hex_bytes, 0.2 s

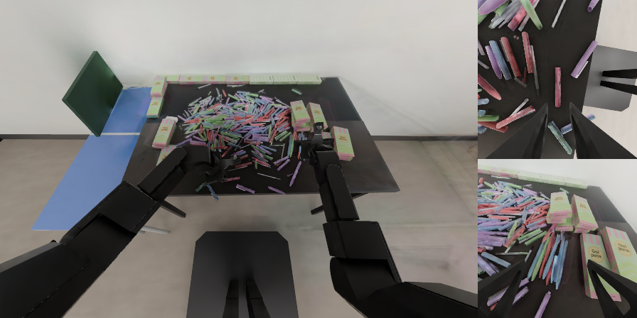R 296 523 382, 10 56 82, 99 -14 -3, 99. L -59 571 248, 34 94 5, 17 -1 -99, 33. Base. Camera 626, 0 87 50, 100 0 0

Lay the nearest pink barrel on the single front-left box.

8008008008008008000268278068067FC807807ABA800800800
